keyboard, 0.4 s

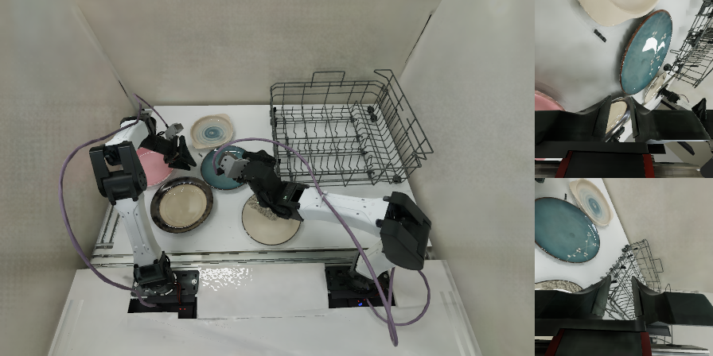R -21 631 442, -33 29 90, 42 -81 42, 41. L -286 795 524, 68 73 12, 73 -68 5, 37. Camera 857, 1 86 51, 100 -1 0

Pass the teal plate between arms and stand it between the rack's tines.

R> a15 w1 i3 q3 l5 x1 L> a2 f7 w3 k1 x1
